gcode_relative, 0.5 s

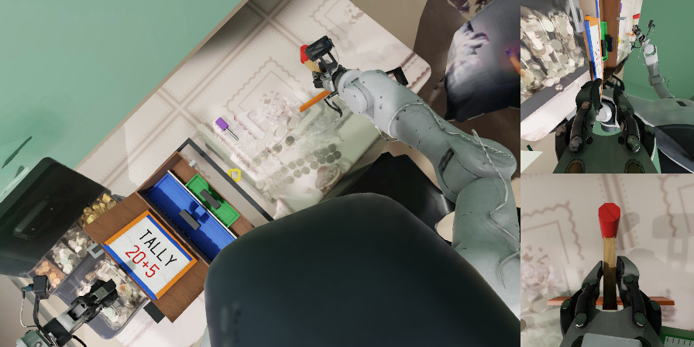R 582 -295 27, 65 18 -74, 27 -96 0, 22. L 180 380 212, 41 -76 -51, 23 -45 86, 18. Camera 190 20 1054, 15 -5 -99, -32 -95 0

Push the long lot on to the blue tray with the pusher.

T1 G91 G1 X-7.3 Y6.2 Z25.5 A-0.2 B-0.2 C0.1 S0.0
T2 G91 G1 X16.6 Y-24.2 Z-2.3 A2.6 B-3.1 C-3.3 S51.8
